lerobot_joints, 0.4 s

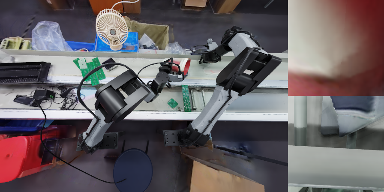R joints -28 143 124 -57 -7 -28, 488 -459 19, 26 0 -97, 2 -100 1, 44. L joints -51 135 67 67 -17 63, 408 -196 96, 83 -56 -2, -27 -37 -89, 73. Camera 63 -1 559, 31 -4 -95, -4 -100 3
{"right_j1.pos": -27.5, "right_j2.pos": 143.5, "right_j3.pos": 124.1, "right_j4.pos": -57.4, "right_j5.pos": -6.7, "right_j6.pos": -27.9, "right_grip.pos": 45, "left_j1.pos": -51.2, "left_j2.pos": 135.0, "left_j3.pos": 66.7, "left_j4.pos": 67.0, "left_j5.pos": -16.9, "left_j6.pos": 62.6, "left_grip.pos": 74}

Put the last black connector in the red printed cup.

{"right_j1.pos": -27.5, "right_j2.pos": 143.5, "right_j3.pos": 123.9, "right_j4.pos": -57.3, "right_j5.pos": -6.9, "right_j6.pos": -27.9, "right_grip.pos": 36, "left_j1.pos": -51.2, "left_j2.pos": 135.0, "left_j3.pos": 66.7, "left_j4.pos": 67.0, "left_j5.pos": -16.9, "left_j6.pos": 62.6, "left_grip.pos": 62}
